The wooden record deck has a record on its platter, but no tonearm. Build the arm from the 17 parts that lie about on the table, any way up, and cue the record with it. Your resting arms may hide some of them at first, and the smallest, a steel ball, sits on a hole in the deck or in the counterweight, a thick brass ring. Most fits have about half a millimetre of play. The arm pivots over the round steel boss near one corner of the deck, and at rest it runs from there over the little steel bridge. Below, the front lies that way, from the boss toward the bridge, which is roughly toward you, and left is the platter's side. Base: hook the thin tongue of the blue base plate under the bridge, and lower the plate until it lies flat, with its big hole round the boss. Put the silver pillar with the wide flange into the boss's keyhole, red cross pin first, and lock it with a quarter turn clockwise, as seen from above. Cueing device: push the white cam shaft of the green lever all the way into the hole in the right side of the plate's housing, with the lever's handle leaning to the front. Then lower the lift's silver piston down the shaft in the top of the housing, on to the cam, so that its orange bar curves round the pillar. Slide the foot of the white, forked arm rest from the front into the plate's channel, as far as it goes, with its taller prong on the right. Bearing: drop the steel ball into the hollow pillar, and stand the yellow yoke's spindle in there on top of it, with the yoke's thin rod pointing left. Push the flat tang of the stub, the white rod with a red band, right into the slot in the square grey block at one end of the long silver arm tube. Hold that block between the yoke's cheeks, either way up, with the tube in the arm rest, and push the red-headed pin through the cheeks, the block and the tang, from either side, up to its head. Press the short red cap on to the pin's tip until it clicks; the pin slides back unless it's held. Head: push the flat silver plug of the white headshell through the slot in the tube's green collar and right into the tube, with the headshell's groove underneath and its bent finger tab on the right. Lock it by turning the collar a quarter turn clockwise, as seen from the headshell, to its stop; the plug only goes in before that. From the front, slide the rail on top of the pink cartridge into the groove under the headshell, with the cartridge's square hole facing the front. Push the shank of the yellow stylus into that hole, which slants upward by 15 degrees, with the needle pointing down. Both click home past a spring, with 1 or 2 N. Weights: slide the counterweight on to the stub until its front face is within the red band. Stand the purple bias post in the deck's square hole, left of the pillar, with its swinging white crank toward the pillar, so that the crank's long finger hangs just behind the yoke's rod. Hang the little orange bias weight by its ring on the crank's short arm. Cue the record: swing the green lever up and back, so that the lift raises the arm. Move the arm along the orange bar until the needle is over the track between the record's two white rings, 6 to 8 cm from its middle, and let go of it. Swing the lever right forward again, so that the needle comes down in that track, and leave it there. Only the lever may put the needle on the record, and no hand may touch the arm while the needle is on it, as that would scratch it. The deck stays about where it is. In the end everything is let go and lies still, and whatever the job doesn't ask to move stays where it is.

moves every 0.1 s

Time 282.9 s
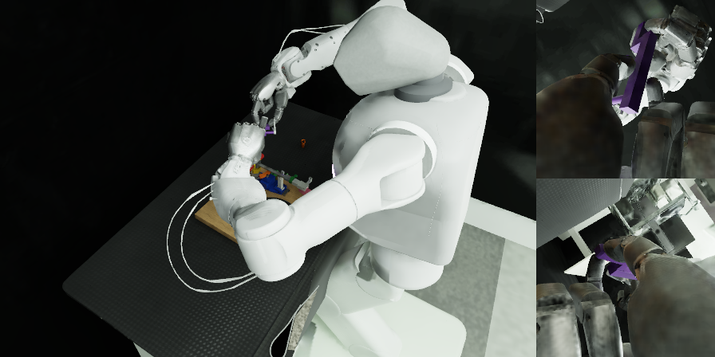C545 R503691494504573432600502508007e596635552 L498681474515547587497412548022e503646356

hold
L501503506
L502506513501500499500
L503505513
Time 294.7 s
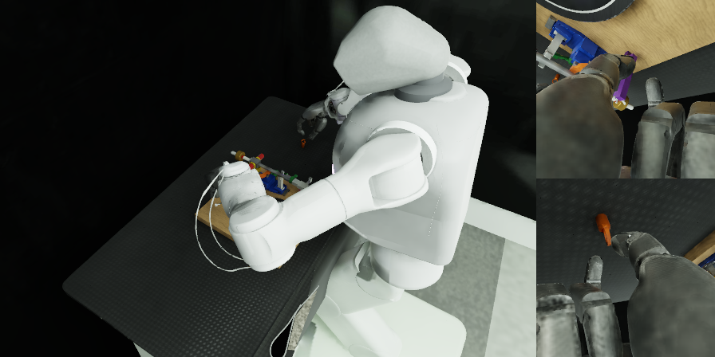C545 R543758565480597485558500418021e624653556 L474735468512597522418497557022e500656366

R498512499
R500503499
hold
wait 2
R497509498
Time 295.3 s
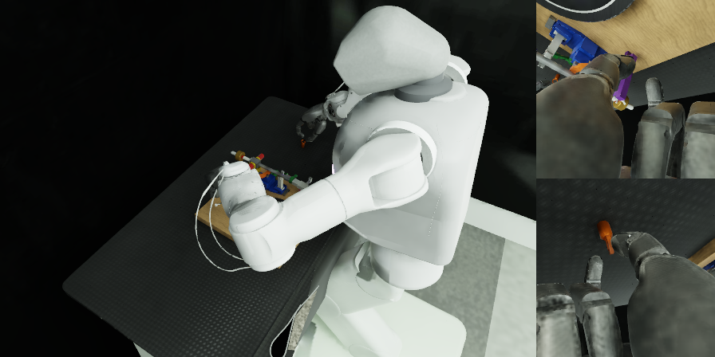C545 R542762565480597485558499418021e621655556 L474735468512597522418497557022e500656366

R495519497
R496517495
R498512496
R498509498
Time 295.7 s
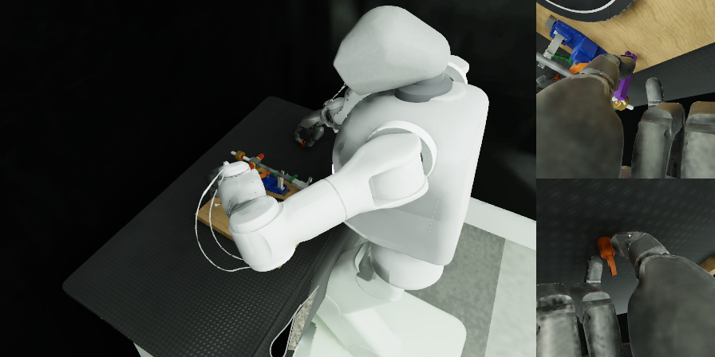C545 R541768564480597485558499418021e616658555 L474735468512597522418497557022e500656366

R498507498
R499503499
hold
hold
hold
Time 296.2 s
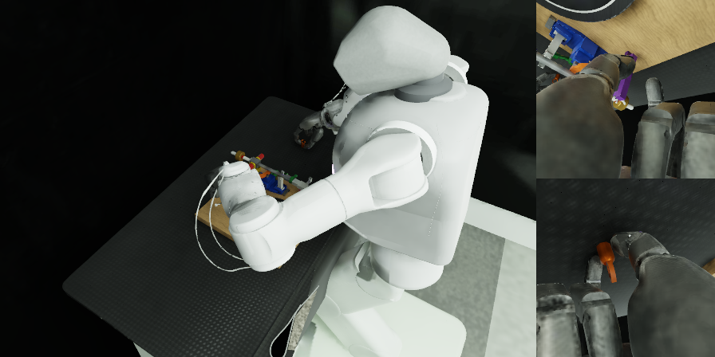C545 R541770563480597485558499419021e615659555 L474735468512597522418497557022e500656366

R500500500501500500478
R500500500501500500478
R500500500500500500494
R500500500500500500494
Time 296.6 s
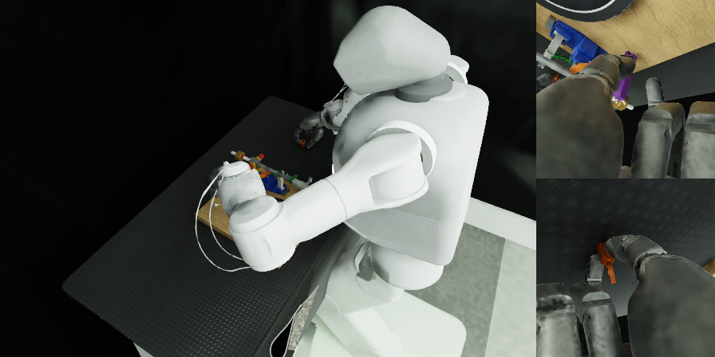C545 R541770563480597485558500419010e615659555 L474735468512597522418497557022e500656366

R500500500500500500494
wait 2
R500495500
R500491500
R500485501
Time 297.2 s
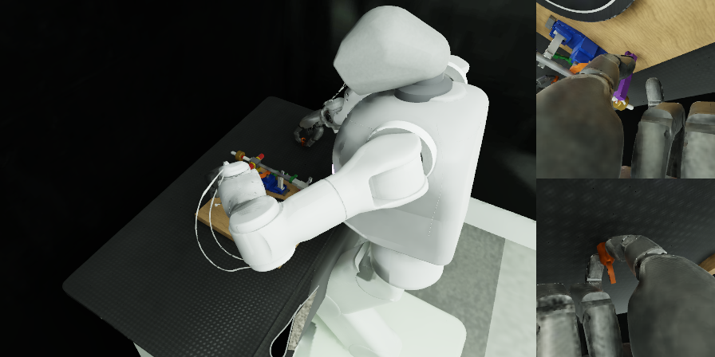C545 R541767563480597485558500419010e616658556 L474735468512597522418497557022e500656366

R500481500
R500482501
R500484501
R500491501
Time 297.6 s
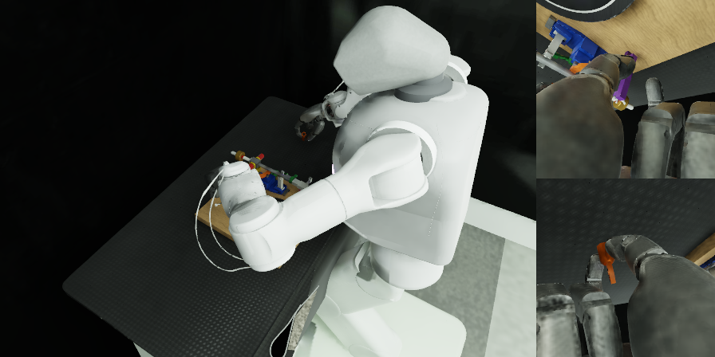C545 R541760563480597485558500419010e621654556 L474735468512597522418497557022e500656366

R500498501
hold
hold
R494488496501497500494
R487476491502493499494
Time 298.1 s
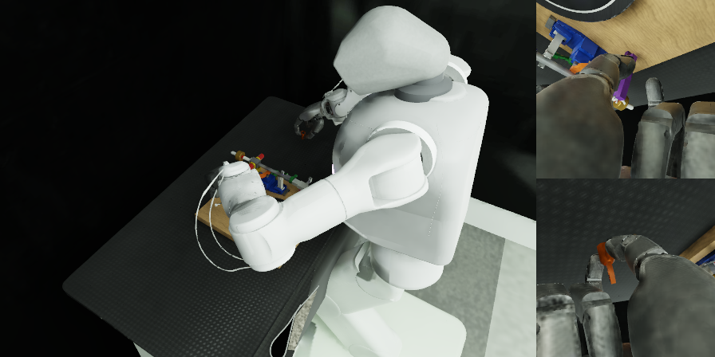C545 R539756562481597486561500421010e621652556 L474735468512597522418497557022e500656366

R475465484503487499494
R466458478504482499494
R457457473504479499494
R453459469505476499494
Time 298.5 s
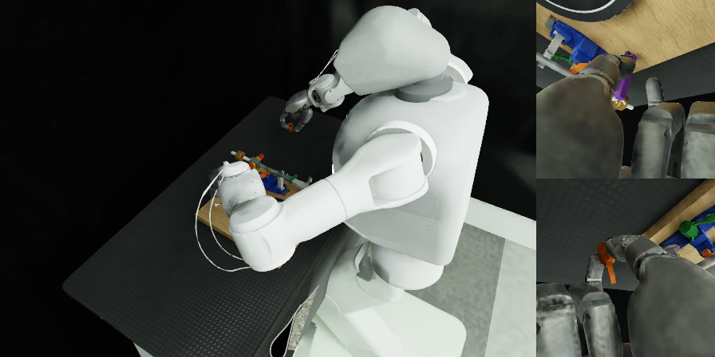C545 R523739552487598487581503441010e615645556 L474735468512597522418497557022e500656366

R449466465506474498494
R447473464506473498494
R444484461506471498494
R443493460506470497494
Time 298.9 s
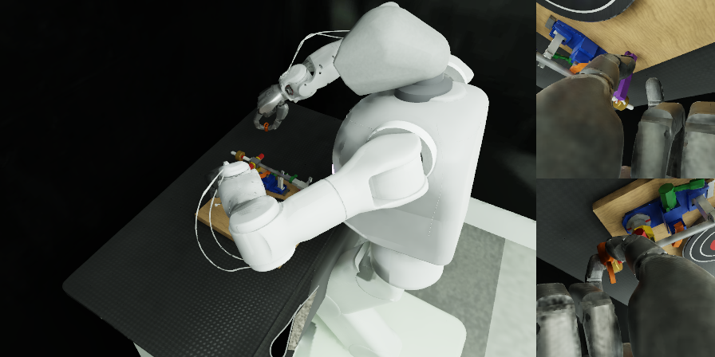C545 R500729537495600492598503479010e593640551 L474735468512597522418497557022e500656366

R445507457506470497494
R446517458506471498494
R450527460505473498494
R453533461505474498494
